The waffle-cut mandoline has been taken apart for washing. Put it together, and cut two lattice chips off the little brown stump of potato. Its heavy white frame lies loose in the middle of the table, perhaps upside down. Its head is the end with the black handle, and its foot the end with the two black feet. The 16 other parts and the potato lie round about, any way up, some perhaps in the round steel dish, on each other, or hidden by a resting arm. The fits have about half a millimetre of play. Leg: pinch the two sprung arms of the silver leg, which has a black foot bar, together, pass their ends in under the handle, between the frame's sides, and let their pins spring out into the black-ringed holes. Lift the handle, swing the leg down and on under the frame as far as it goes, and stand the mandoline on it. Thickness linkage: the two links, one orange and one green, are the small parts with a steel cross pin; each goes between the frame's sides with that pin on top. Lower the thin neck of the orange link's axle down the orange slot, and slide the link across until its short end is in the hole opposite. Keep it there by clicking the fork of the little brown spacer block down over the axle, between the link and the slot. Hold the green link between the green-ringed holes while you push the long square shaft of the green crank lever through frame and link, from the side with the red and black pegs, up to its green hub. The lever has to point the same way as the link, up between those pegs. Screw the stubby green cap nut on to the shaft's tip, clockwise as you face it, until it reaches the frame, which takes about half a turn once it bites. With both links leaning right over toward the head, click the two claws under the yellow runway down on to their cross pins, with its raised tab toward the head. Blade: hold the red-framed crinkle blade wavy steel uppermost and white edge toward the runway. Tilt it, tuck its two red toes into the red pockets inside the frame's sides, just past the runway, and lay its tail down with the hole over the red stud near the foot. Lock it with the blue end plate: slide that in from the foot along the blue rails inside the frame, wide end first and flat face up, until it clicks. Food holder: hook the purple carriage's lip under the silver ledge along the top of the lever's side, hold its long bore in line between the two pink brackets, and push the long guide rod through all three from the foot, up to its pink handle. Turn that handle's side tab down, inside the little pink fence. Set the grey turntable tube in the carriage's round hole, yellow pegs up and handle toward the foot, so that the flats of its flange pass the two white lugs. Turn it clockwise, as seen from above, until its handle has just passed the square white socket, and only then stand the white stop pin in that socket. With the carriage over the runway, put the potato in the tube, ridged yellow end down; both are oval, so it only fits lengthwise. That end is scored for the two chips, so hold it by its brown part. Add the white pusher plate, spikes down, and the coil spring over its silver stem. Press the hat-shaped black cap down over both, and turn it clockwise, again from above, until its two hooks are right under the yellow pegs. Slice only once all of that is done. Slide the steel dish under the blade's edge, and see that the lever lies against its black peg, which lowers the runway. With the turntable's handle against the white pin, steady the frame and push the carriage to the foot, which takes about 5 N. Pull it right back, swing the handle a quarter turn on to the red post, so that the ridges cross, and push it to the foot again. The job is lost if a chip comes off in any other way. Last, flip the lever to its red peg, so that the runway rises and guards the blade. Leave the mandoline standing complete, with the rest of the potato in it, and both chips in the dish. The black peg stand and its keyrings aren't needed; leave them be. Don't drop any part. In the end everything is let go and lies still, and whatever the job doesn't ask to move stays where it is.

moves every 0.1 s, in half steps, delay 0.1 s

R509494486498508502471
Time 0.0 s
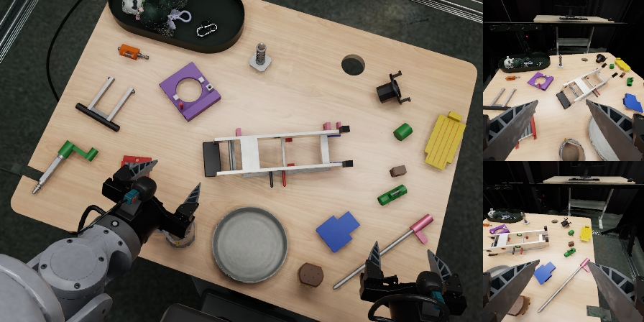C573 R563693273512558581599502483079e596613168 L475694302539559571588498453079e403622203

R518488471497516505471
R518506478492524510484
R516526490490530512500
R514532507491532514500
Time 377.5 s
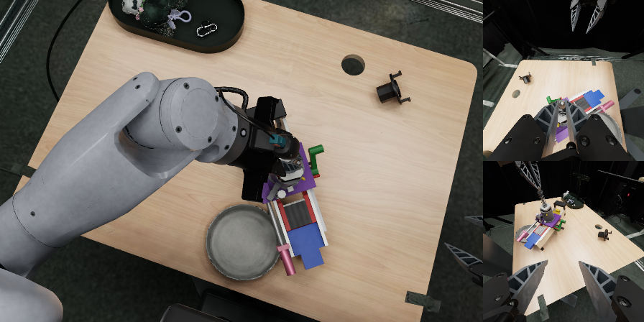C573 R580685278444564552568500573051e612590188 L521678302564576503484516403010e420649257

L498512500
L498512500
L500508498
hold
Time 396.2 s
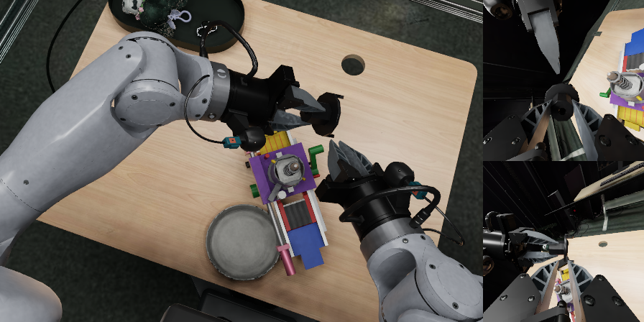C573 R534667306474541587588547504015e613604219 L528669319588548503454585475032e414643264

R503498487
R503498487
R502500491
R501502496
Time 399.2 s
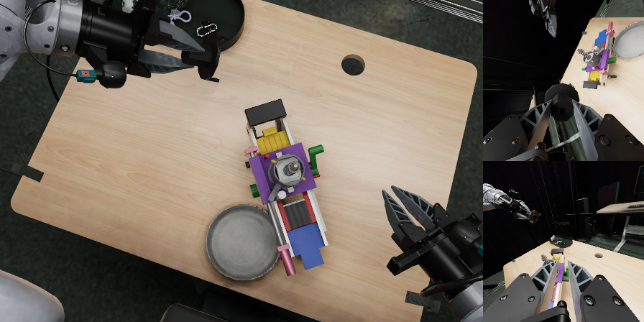C573 R552669290452529583587520544015e614593194 L484653335587550504453585475032e392619263

R524510499502492489500 L452500515498494511490e478448501
R523514495499486486500 L438500516498492517490
R532516497500486482500 L427496522500490520490
R523508501501492487500 L454500512499494513490
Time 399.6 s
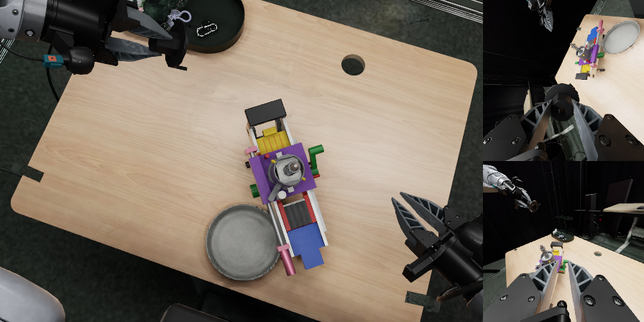C573 R557672288446534577584511554015e613592192 L471651339581558508446579472032e387609262

R526512498497490488500 L454502512498494517490
R533518493494484483500 L436500516500490527490
R534514498496488482500 L446496516501490522490
R538516496494488481500 L453498510501492524490e494470499
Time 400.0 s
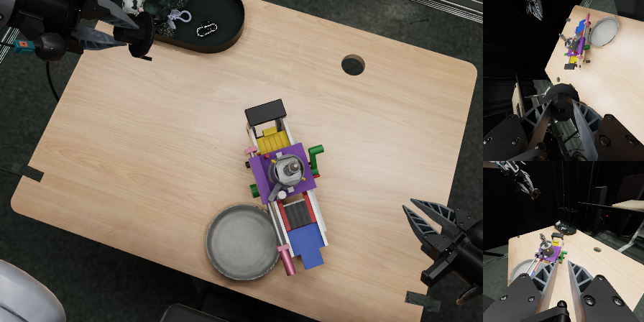C573 R561675286443542571580506560015e613591191 L461651342572568512438572469032e385603262

R543522488489482478500 L443500513501492533490e495466503
R556524485485482477500 L443498513502494538490
R562526484483484477500 L451498511502494538490
R567524481488490482500 L461496509504498534490
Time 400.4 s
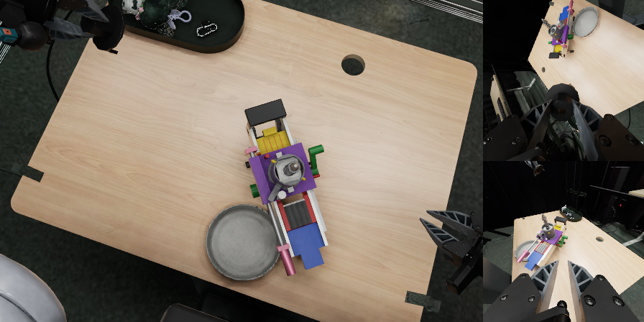C573 R570682281442560556570501571015e613590189 L449651345550585517422553465032e384598263

R567522479493496489500 L468498505505500530490
R555520480496498493500 L476500503503500524490
R528510490 L478500501504504526490
R510502498 L472502502505506534490
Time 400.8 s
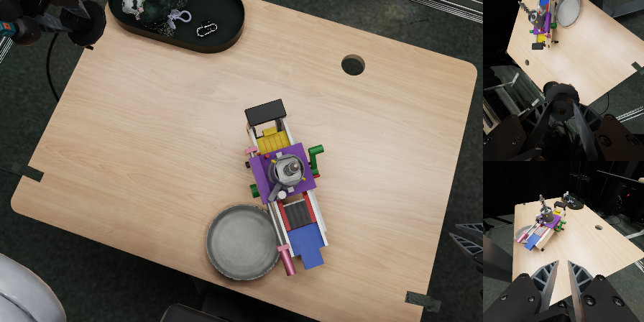C573 R580685278444564552568500573015e613590189 L443650346535592519414539467032e385594265

L477500499506508538490
L481502496504512538490
L486504493504516536490
L488506492504518534490
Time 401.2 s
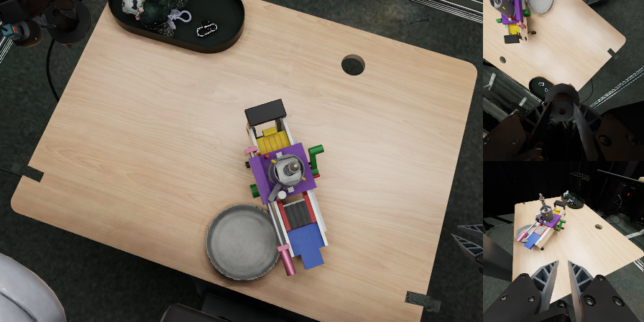C573 R580685278444565552568500573015e612590189 L438650346511597522405517474032e386587269

L493508489503522532490
L497508486503524530490
L502508483502526528490
L507508484502528526490
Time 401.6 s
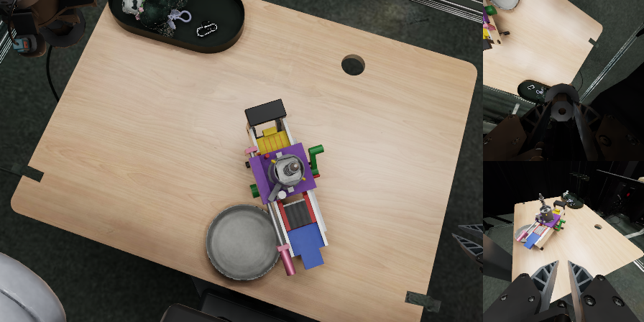C573 R581685278444564552568500573015e612590189 L437650345493596526401495490032e388581273

L514510480499530523490
L518510478497532521490e510490518
L523510476496534519490e510492516
L530510477497536515490
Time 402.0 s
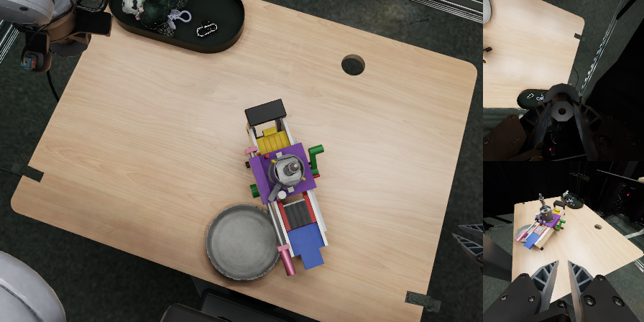C573 R581685278444564552568500573015e612590189 L441651341483594529404478515032e390577276

L537510473494538512490
L542510470492536508490
L550510468491536506490
L556512465489536505490e529462528
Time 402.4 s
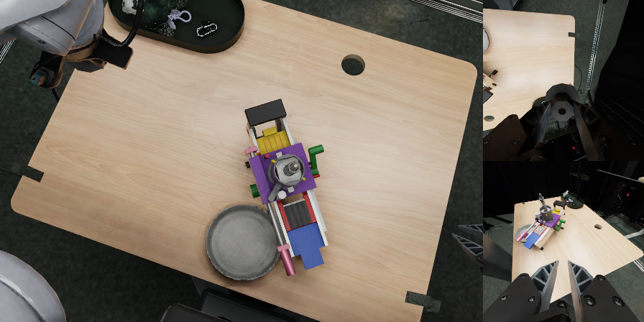C573 R581685278444565552568500573015e612590189 L448653336484594529412473538032e393574280

L560514464488534503490e534460531
L558512467490530502490
L551512470490522502490
L553512470492518500490
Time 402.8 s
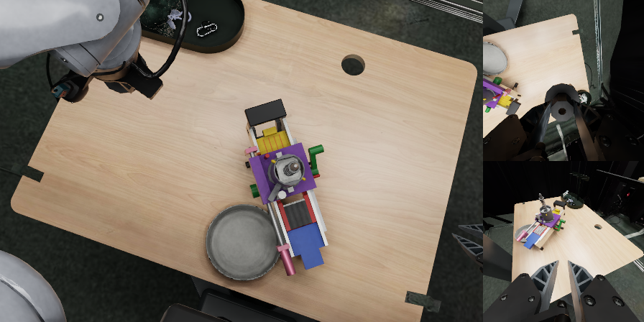C573 R581685278444565552568500573015e612590189 L461655328489596524424476561032e400566286

L560512466492518500490
L564514463490518500490
L540510479494512499490
L539510481496508499490
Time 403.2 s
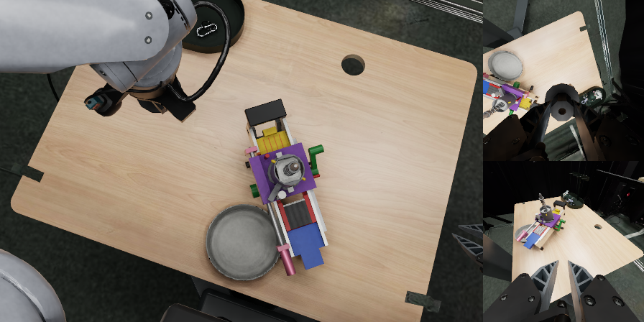C573 R581685278444565552568500573015e612590189 L472657323492598520430480569032e408562292

L556514473496506499490
L564516467496508499490
L540510479498506500490
L540510479
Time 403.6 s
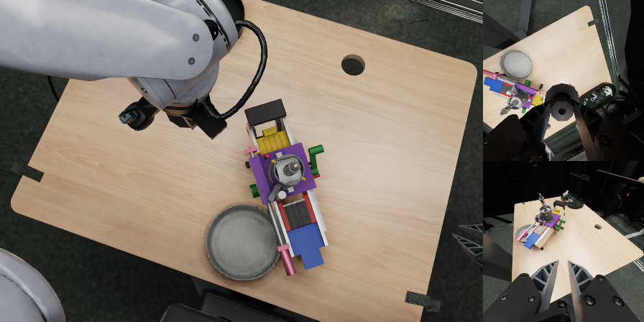C573 R581685278444565552568500573015e612590189 L482659318494598518433483573032e417560298

L556514473
L565516469498504500490
L541512481
L541514483
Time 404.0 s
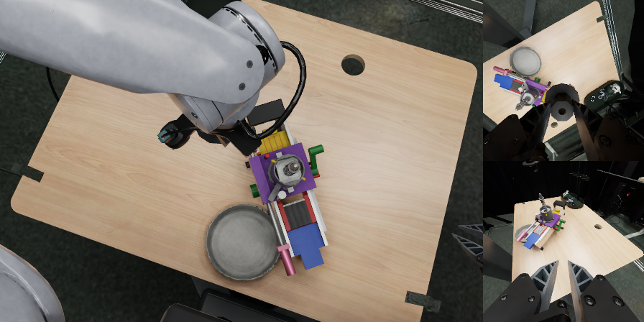C573 R581685278444565552568500573015e612590189 L492661313494598518434483573032e429558303

L554516476
L565518469
L541514481
L541516481e546520514
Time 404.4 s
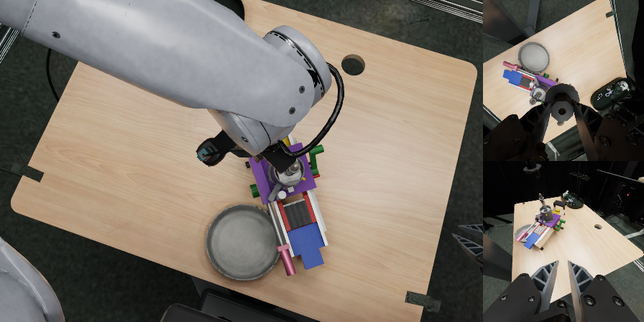C573 R581685278444565552568500573015e612590189 L503664308494598517435483574032e443559307

L552520478
L557524473
L541518481
L530520487
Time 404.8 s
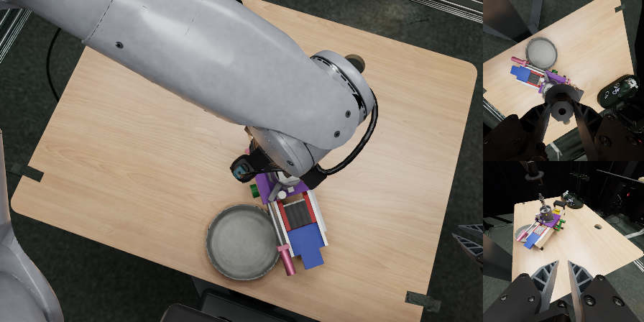C573 R581685278444565552568500573015e612590189 L512667304494598517434483573032e452562309

L526524490
L521522491
L517518494
L515514495
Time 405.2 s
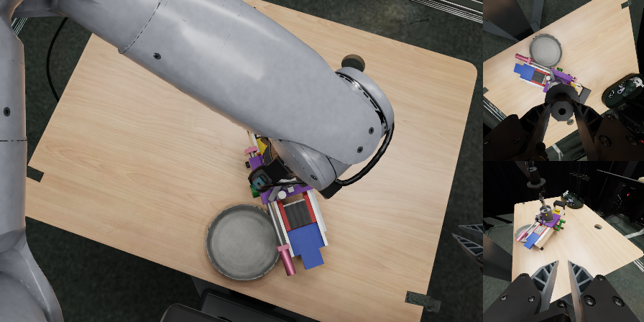C573 R581685278444565552568500573015e612590189 L517671303494598518434483574032e459565309

L513512495
L511510495
L509510496
L509510496
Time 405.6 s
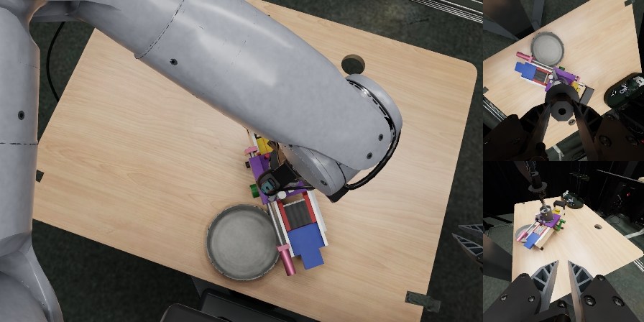C573 R581685278444565552568500573015e612590189 L519673302494598518434483574032e461566309

L509510496
L507508496
L506506499e501514504
L504504499e499512504
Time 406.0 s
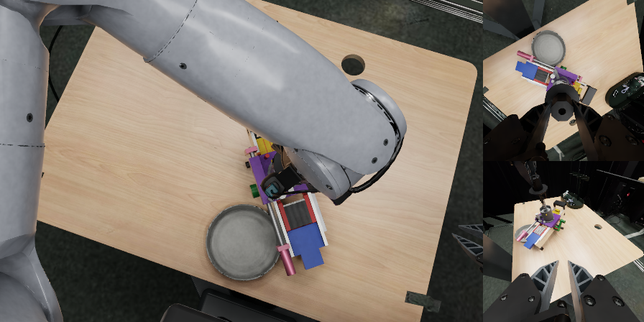C573 R581685278444565552568500573015e612590189 L520674301494598518435483574032e463567310

hold
hold
hold
L498514502
L499528504
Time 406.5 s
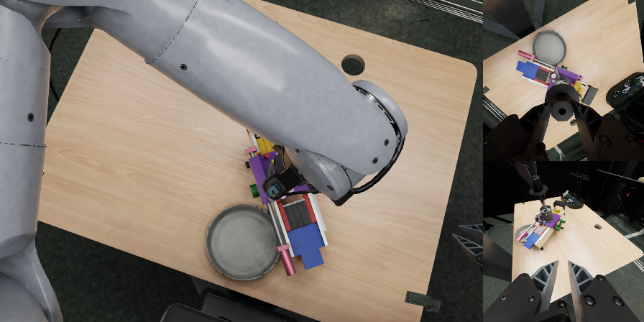C573 R581685278444565552568500573015e612590189 L521675302495598518435483574032e463569310

L495536503
L495534503
L496522501
L498518500
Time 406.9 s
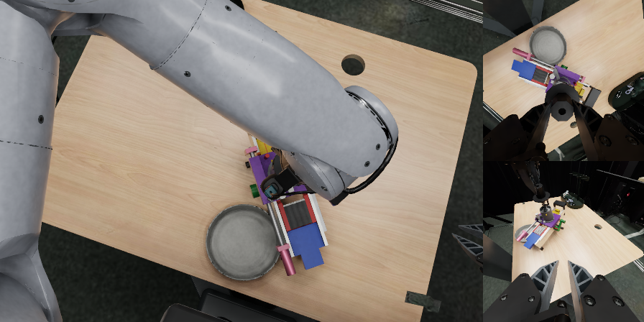C573 R581685278444565552568500573015e612590189 L521680303494598518434483574032e463572311

L498520500
L496520501
L498516500
L500512500
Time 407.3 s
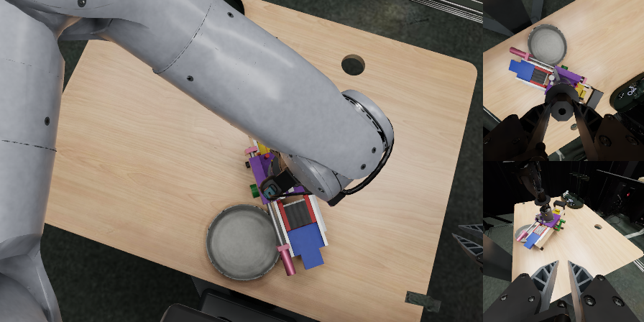C573 R581685278444565552568500573015e612590189 L520683303494598518434483574032e464574311

L498510498
L498512500
L498512500
L498512500
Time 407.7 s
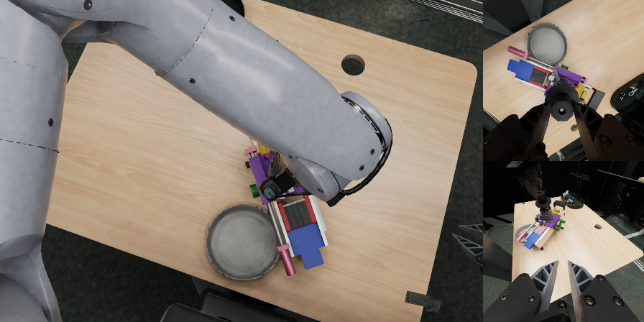C573 R581685278444565552568500573015e612590189 L520685303494598518434483574032e464575311

L498510500
L498506498
hold
hold
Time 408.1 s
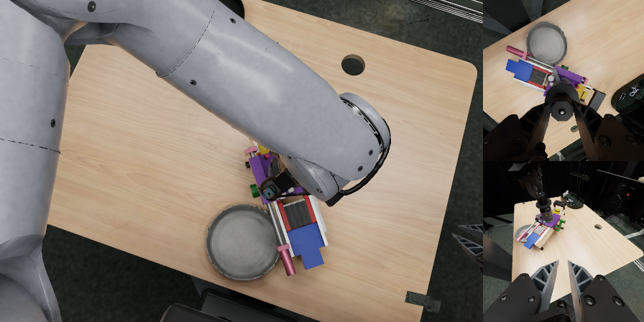C573 R581685278444565552568500573015e612590189 L520686303494598517434483573032e465576311

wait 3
L500504498
L500508500
L498510502
L499510504
L498510502
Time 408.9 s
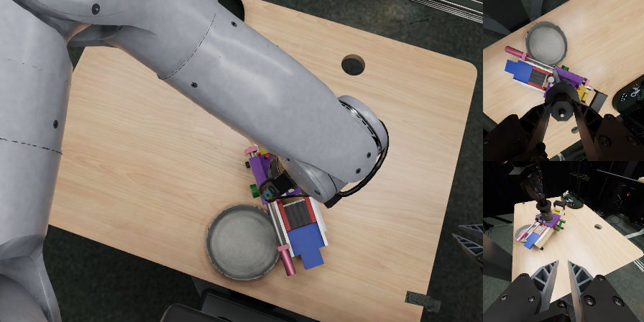C573 R581685278444565552568500573015e612590189 L520688303494598517435483574032e465577311

L498506502
hold
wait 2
L500506502
L500510502
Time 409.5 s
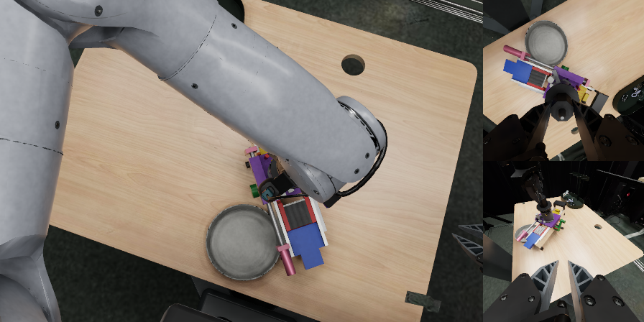C573 R581685278444565552568500573015e612590189 L520689304494598517434483574032e465578311

L498512502
L498508502
L498506502
L500506502
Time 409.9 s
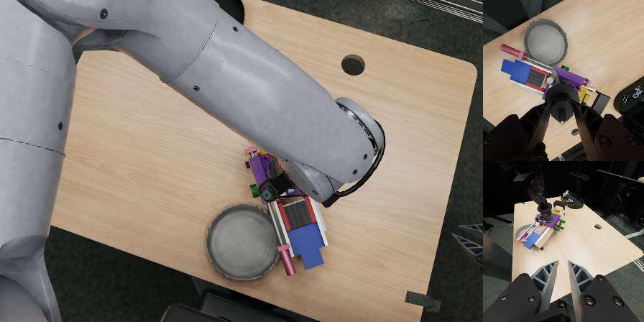C573 R581685278444565552568500573015e612590189 L520690304494598517434483574032e465579311

L500506500
L500506500
L500504502
L498504502
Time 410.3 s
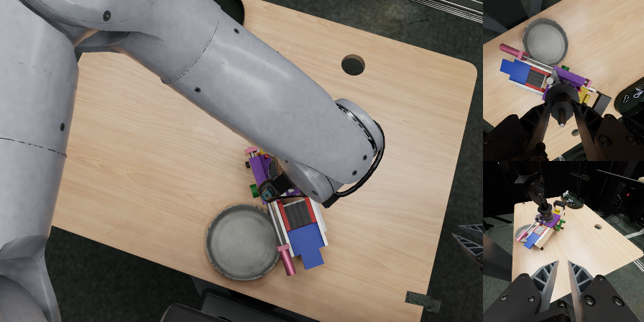C573 R581685278444565552568500573015e612590189 L520691304494598517435483574032e466579311

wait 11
L498504500500504500490
L498504500498510500490
L498502500498516502490
L496502501499520504490
L496504501499526506490
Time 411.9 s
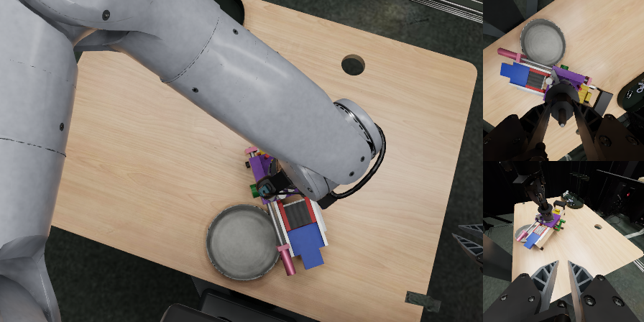C573 R581685278444565552568500573015e612590189 L520691304495598517442483580032e466579311

L496502501499530506490
L496502501499532506490
L496504501499532506490
L498504500497532507490
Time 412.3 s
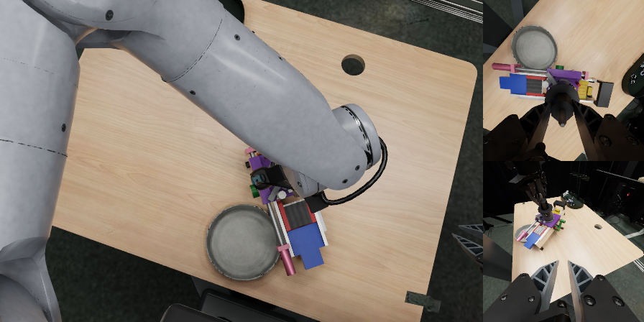C573 R581685278444565552568500573015e612590189 L520691304495598518465482592032e467577311

L496502501497530507490
L496502501499526504490
L496504501499522504490
L496504501499516504490
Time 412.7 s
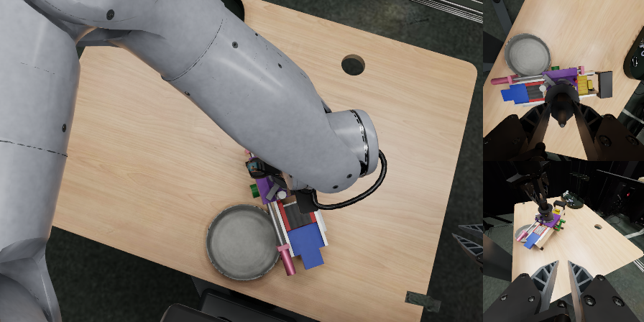C573 R581685278444565552568500573015e612590189 L520691304495598517483482597032e467576311

L496502501501512504490
L496502501500506502490
L496504501
L496504501
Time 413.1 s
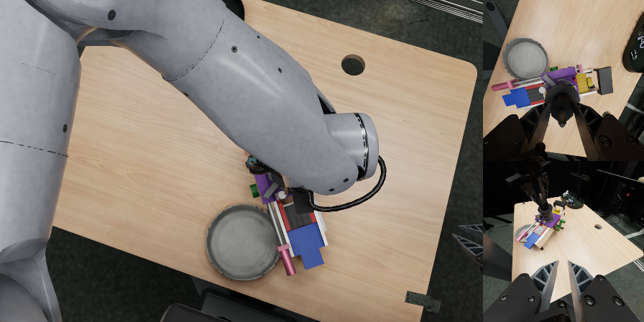C573 R581685278444565552568500573015e612590189 L520691304495598518491482598032e467576311

L496502501
L496502501
L496504501
L496504501
L496502501
L496502501
L496504501
L496504501
L496502501
L496502501
L496504501500500500514
L496502501500500500506
L496502501
hold
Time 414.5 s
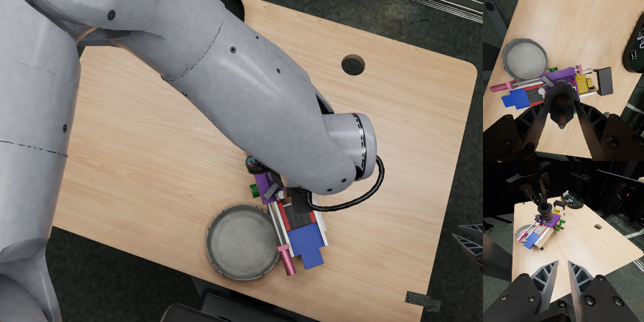C573 R581685278444565552568500573015e612590189 L520692304495598518491482598039e467576311

hold
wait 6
L502482498
L503464493
L507454496
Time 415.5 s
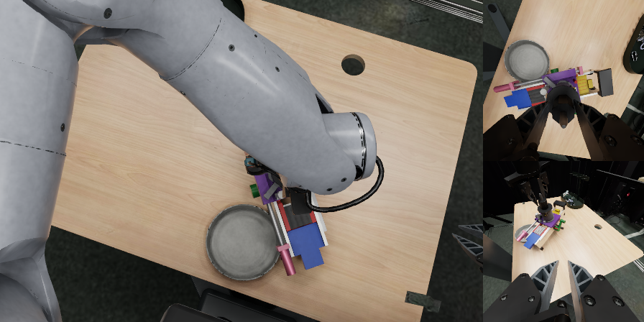C573 R581685278444565552568500573015e612590189 L519690303494598517491483598038e467574310

L505454497e507450486
L505454497e509446484
L504454499
L492462494501500496462
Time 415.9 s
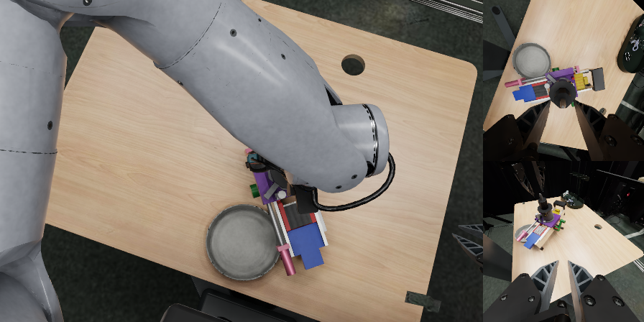C573 R581685278444565552568500573015e612590189 L520681302495598517490483598038e466566308

L483468489502498489462
L467504489500496484478
L457536489500494480500
L454542486497494486500
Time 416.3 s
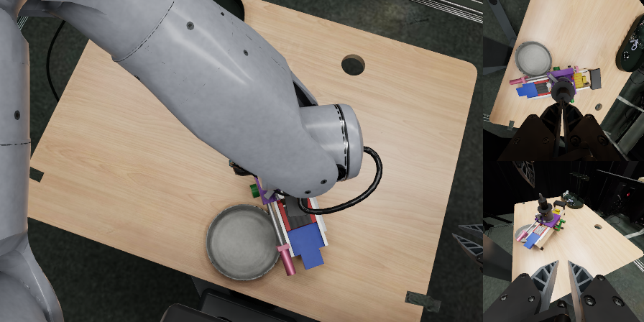C573 R581685278444565552568500573015e612590189 L517678300505598518487483598000e459563309

L460546486497496488500
L467548491499496486500
L462548488498494490500
L475532491497496495500
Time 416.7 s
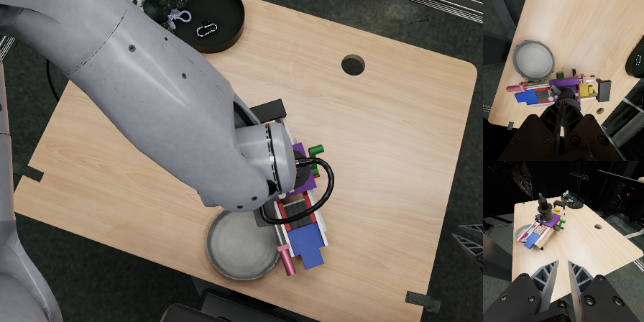C573 R581685278444565552568500573015e612590189 L510687299515597518483485597000e449570311

L485528495497498497500
L494528499
L494528501500498498500
L496522501
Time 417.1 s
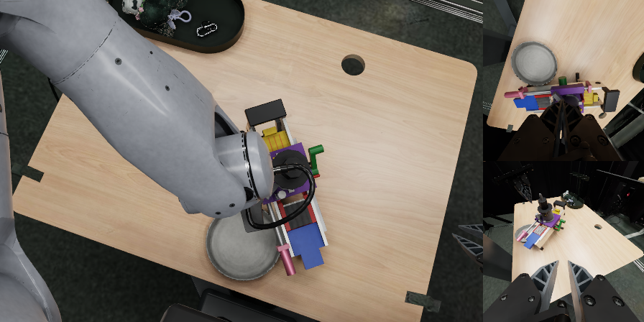C573 R581685278444565552568500573015e612590189 L507694298518597517481487597000e447575312

L496518499
L498514500
L498512502
L498512502500500498500
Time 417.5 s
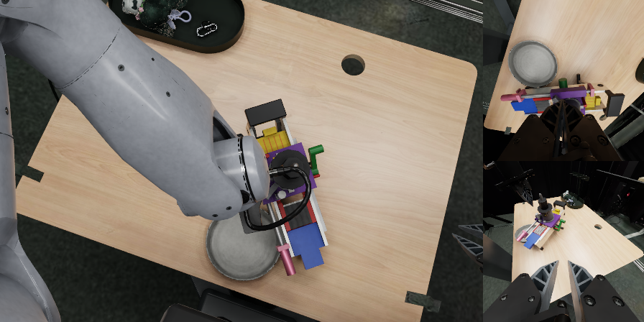C573 R581685278444565552568500573015e612590189 L507696298518597517480487597000e447577312

L498514500
L496512501
L498508500
hold
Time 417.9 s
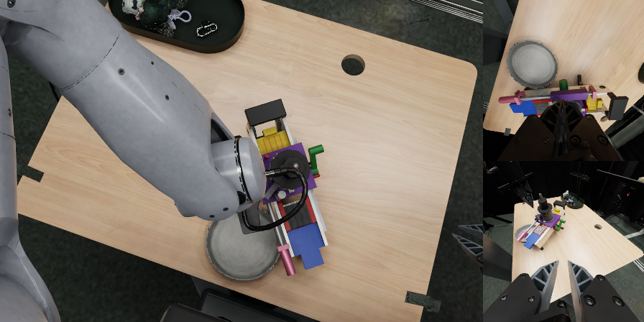C573 R581685278444565552568500573015e612590189 L507698298519597517480487597000e447579313

hold
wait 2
L501512504
L503524505
L505530503
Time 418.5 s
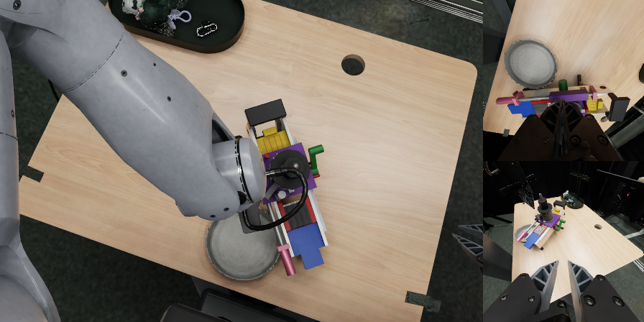C573 R581685278444565552568500573015e612590189 L507700299519597517480487597000e448580313

L505528503
L502518502
L507508494
L512504489
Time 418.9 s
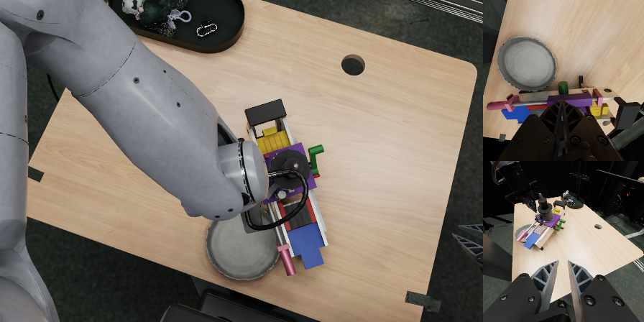C573 R581685278444565552568500573015e612590189 L508705299519597517480487597000e450584313

L514502491
L509500496
L509500496
L511500495
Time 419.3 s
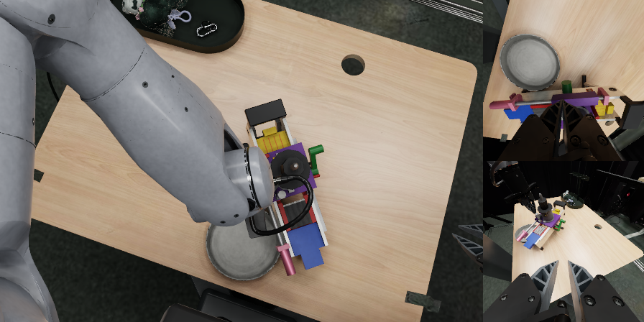C573 R581685278444565552568500573015e612590189 L509705297519597517480487597000e452585313

L513500493
L511500493
L509500494
L506498499
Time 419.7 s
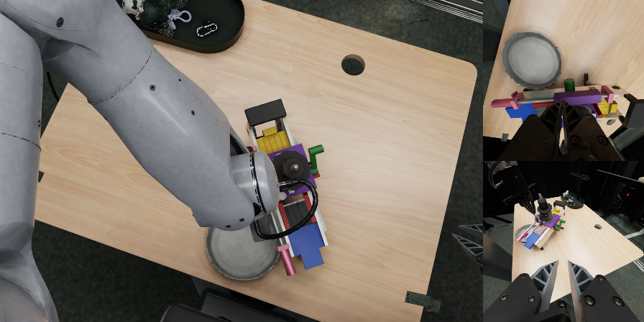C573 R581685278444565552568500573015e612590189 L511706296519597517480487597000e453586313

L504498501
L504498501
L504498501
hold
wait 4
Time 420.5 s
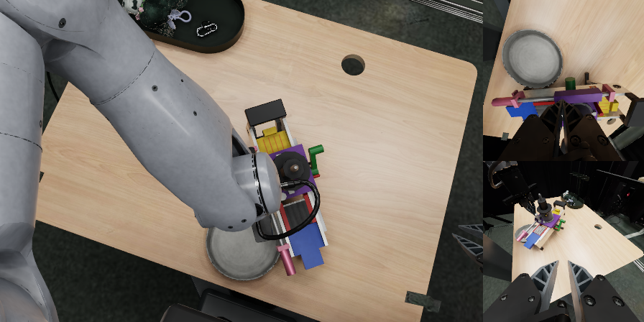C573 R581685278444565552568500573015e612590189 L511706296519597517480487597000e453586313

hold
L495482497
L492464494
L490468502
L488482509
L486492509
